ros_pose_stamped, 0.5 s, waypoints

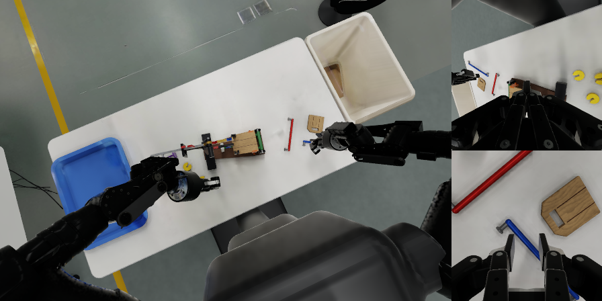R 262 -333 59, 20 1 -98, 41 -91 7, 30. L 223 87 237, -19 -48 -86, 10 86 -50, 0. Camera 235 51 926, 11 -4 -99, -33 -94 0
right_pose: {position: {x: 0.2616, y: -0.3326, z: 0.0585}, orientation: {x: 0.972, y: 0.211, z: 0.102, w: 0.016}}
right_gripper: {position: 0.0301}
left_pose: {position: {x: 0.2235, y: 0.0875, z: 0.2374}, orientation: {x: -0.074, y: -0.961, z: 0.255, w: 0.078}}
left_gripper: {position: 0.0000}

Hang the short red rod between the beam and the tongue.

right_pose: {position: {x: 0.2995, y: -0.2819, z: 0.0574}, orientation: {x: 0.978, y: -0.160, z: 0.136, w: -0.014}}
right_gripper: {position: 0.0307}
left_pose: {position: {x: 0.2235, y: 0.0875, z: 0.2374}, orientation: {x: -0.074, y: -0.961, z: 0.254, w: 0.077}}
